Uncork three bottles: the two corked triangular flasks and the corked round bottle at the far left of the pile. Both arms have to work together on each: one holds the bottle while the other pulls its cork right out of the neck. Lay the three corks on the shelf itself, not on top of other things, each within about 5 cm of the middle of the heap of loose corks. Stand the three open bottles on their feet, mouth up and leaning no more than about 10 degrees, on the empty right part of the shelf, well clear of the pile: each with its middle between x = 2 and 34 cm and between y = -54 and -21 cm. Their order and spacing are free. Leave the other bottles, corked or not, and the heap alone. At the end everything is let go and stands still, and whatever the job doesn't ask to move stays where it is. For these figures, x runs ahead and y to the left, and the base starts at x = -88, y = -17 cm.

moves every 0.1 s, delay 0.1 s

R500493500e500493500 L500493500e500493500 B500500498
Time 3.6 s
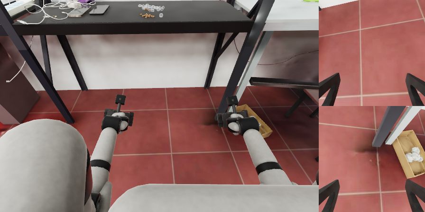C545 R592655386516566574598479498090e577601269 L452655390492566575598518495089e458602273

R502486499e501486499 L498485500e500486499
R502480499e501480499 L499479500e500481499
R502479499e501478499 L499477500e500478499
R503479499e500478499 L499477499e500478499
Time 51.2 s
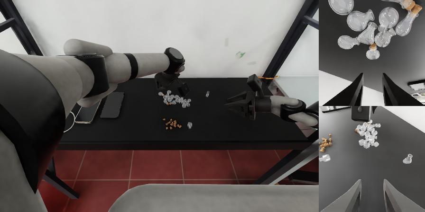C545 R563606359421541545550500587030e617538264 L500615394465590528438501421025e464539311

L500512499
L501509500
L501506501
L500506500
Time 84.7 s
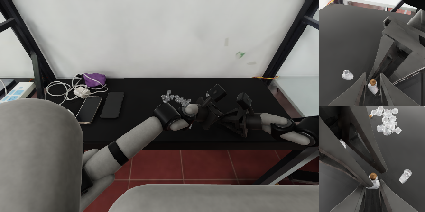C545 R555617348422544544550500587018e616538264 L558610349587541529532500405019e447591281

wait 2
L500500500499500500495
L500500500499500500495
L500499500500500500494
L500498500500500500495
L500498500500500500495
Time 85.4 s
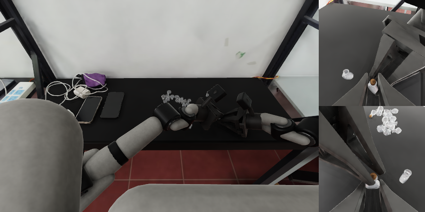C545 R555617348422544544550500587018e616538264 L557610349587541529532499405011e447591281

L500499500500500500495
L500499500500500500495
L500499500500500500495
L500499500500500500495
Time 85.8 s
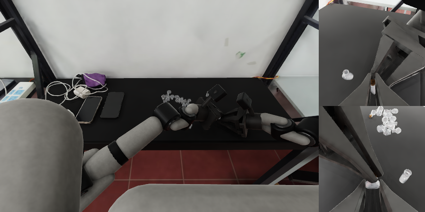C545 R555617348422544544550500587018e616538264 L558610349587541529532499405006e447591281

L500499500500500500496
L500499500500500500507
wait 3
L500497500
L500496500
R500500500 L499493500
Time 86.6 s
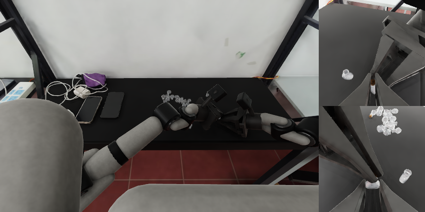C545 R555617348422544544550500587018e616538264 L558610349587541529532499405006e447591281

L499492500
R501504501 L497490499
R500507501 L495491498
R500509501 L491495499
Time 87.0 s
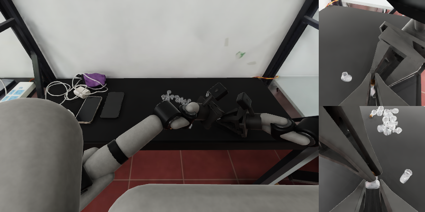C545 R555618349422545544550501587018e616539264 L557607348587541528531499405006e447590281

R500508500 L490497500
R501506501 L491497499
R501503502 L494498499
R500503502 L493498500
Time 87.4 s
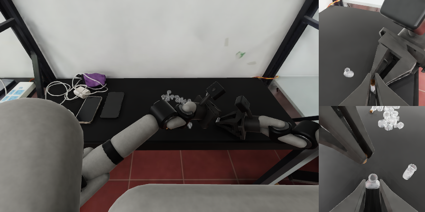C545 R555621348422545544549501587018e615541265 L555606348587541528531500405006e444589281

R500503502 L492498499
R501503501 L494498500
R501502501 L497500499
R501503501
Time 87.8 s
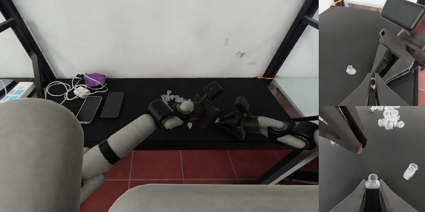C545 R555621348422544544549501587018e615542265 L553606347587541529531500405006e443589280

R501503501
R502502501
R502503500
R502503500
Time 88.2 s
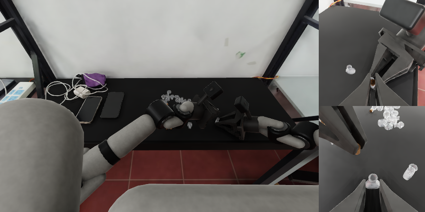C545 R555621349422544544549500587018e615542265 L553606347587541529531500405006e443589280

R502502500
hold
hold
R501501500500500500514 L494501499499501501500
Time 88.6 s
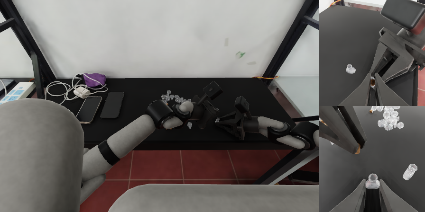C545 R555621349421543544549500587018e615542266 L553606347587541529532500405006e442589280

R501501500500500500513 L488502498499502502500
R501501500500500500509 L476505495499504506500
R502501500 L468507493498505508500
R502501500 L474505496499504506500
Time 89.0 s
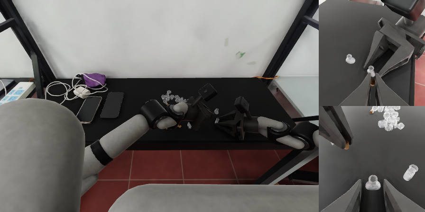C545 R554621349421543544549500587030e615543266 L545608345585547524527498404006e437586279

R502501500 L474505497500504507500
L471506492499505507500
R502501500 L464506493499505508500
L463509494498505509500
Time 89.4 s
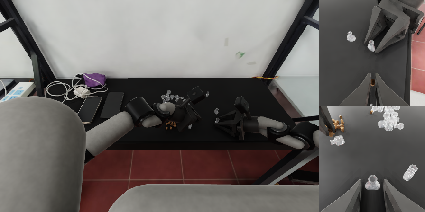C545 R554621349421543544549500587030e615543266 L532612343581556518523499403006e428578277

L465509493498506509500e476468498
L473505496500505506500e482471500
R503499499 L479508498500504505500
R504498499 L484514495499503504500
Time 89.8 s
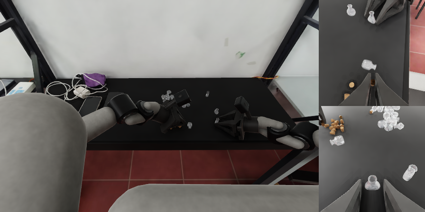C545 R555621349421543544549500587030e615542265 L521615342577563513517500401006e420570276

R507494497 L490516497499502503500
R509489495 L495514499
R509479495 L501509498
R503472496 L503504498
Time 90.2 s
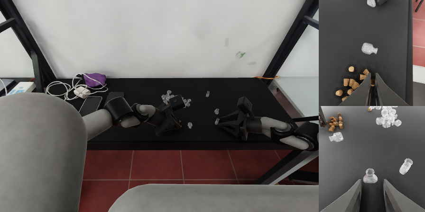C545 R558620347423545545550500587030e616540264 L518620341575565512516499401006e419568276

R499473500502499502500 L503501499
R500479499 L502501499
R499482497 L502501499e499494503
R497482497500498502500 L502501498e499493503
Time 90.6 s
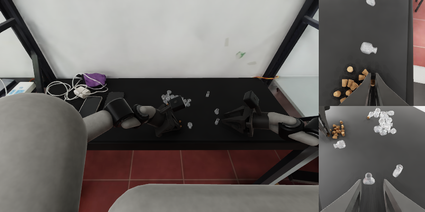C545 R559614347422544545550500586030e616535262 L518621340576565510515499401006e420569276

R497481500501499502500
R497484499 L499498502
R497487499 L499499502
R499488498501499502500
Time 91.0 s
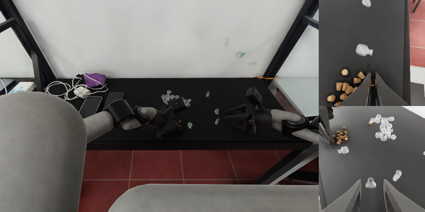C545 R559609347422542545550499587030e617532261 L519621340576564510514499401006e420568276

R500488498
R499487497
R497488498
R496490498
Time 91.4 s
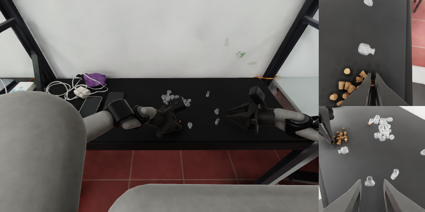C545 R561608347422543546550500586030e617531260 L519621341576565511515499401006e420568276

R496493498
R496493498
R495493498
R496493498
R497494499
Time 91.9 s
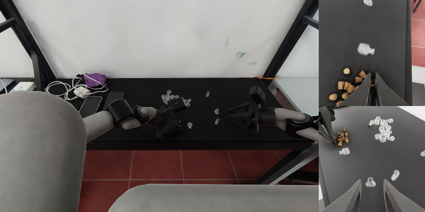C545 R560607346421542545550500587030e617530260 L519621341576565510515499401006e420568276

R499496500
R499497500
R499498500
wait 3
L500499500500500500514
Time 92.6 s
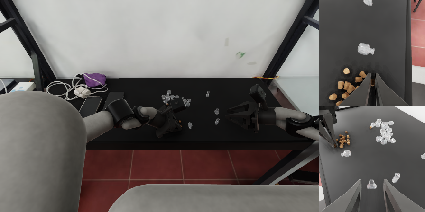C545 R560606346421541545549500587030e617530260 L519621341576565510515499401006e420568276

L500499500500500500510
L500499500500500500506
L501498500
L501497500
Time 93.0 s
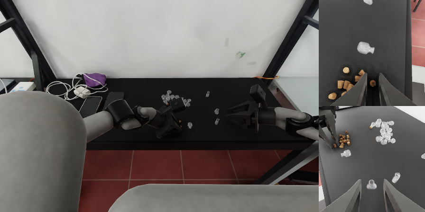C545 R560606346421541545549500587030e617530260 L518621340575565510515499401016e419568276

L501497500
L500495500
L499493500
L494487500
L492481500
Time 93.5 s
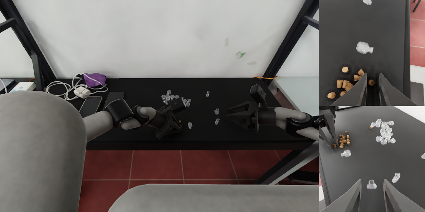C545 R560606346421541545549500587030e617530260 L518620339576564509514498401016e418566276

L482475501
L476472499
L473473497
L474475496e484456491
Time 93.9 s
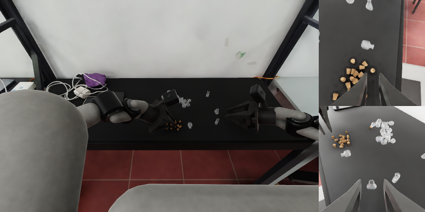C545 R560606346421541545549500587030e617530260 L510610340575565511516498401016e413557274

L481483496e490463494
L486488500
L495493500
L499497499
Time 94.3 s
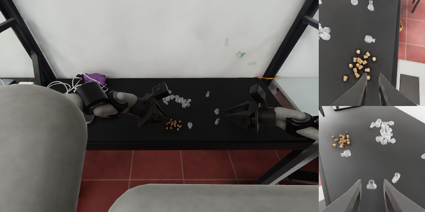C545 R560606346421541545549500587030e617530260 L504605339575565511516499401016e410547272

L502497499
L502497499
L502498499
L502498499
L501498499
L501498499
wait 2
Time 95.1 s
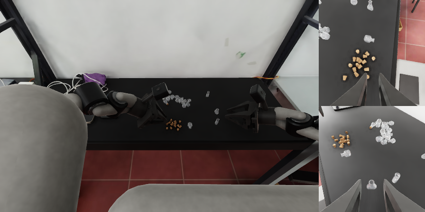C545 R560606346421541545549500587030e617530260 L504605339575565511515499401016e410547272

hold
hold
hold
hold
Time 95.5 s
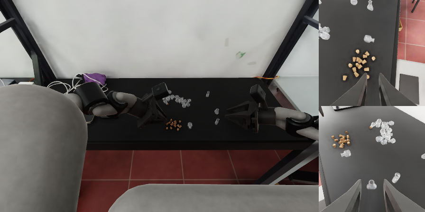C545 R560606346421541545549500587030e617530260 L504605339575565511515499401016e410547272

hold
hold
hold
hold
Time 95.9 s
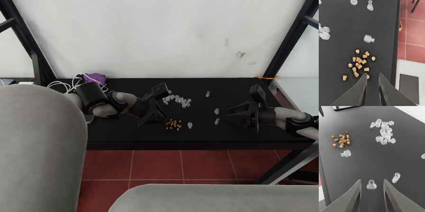C545 R560606346421541545549500587030e617530260 L504605339575565511515499401016e410547272

hold
hold
hold
hold
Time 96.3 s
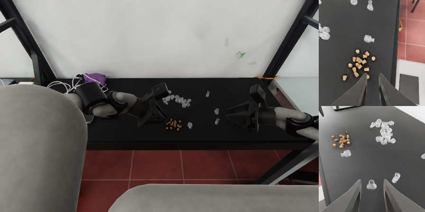C545 R560606346421541545549500587030e617530260 L504605339575565511515499401016e410547272

done
